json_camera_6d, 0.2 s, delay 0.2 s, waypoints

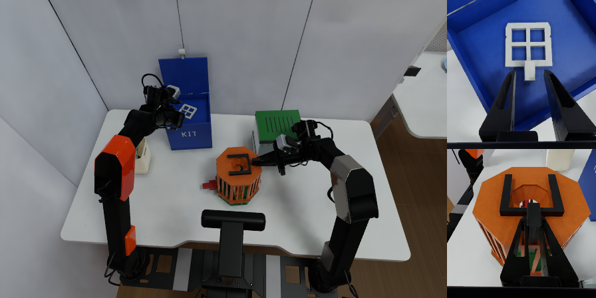R 109 42 867, -97 20 16, -9 -84 54, 12. L -164 -128 990, 32 -18 93, 90 37 -24, 31. Camera 933, 0 -55 -84
{"right": {"position": [0.109, 0.042, 0.867], "rotation": [-0.242, -0.510, -0.826, -0.086, -0.836, 0.542], "gripper": 0.012}, "left": {"position": [-0.164, -0.128, 0.990], "rotation": [0.299, -0.914, -0.275, 0.899, 0.367, -0.240], "gripper": 0.031}}

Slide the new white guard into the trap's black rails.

{"right": {"position": [0.109, 0.044, 0.871], "rotation": [-0.253, -0.513, -0.820, -0.080, -0.834, 0.546], "gripper": 0.000}, "left": {"position": [-0.161, -0.128, 0.998], "rotation": [0.293, -0.913, -0.285, 0.902, 0.362, -0.233], "gripper": 0.030}}
